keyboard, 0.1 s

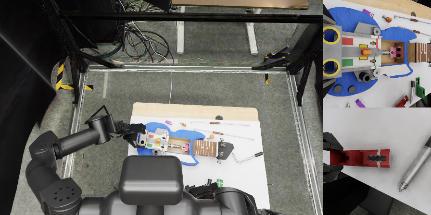R 142 1307 -7, -25 97 -8, 29 -1 -96, 26. L -80 1240 293, 60 79 -9, -14 0 -99, 88. Camera 1364, 2 93 36, 100 -2 0

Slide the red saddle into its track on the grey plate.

R> a4 r14 w21 e2 x26 L> x41
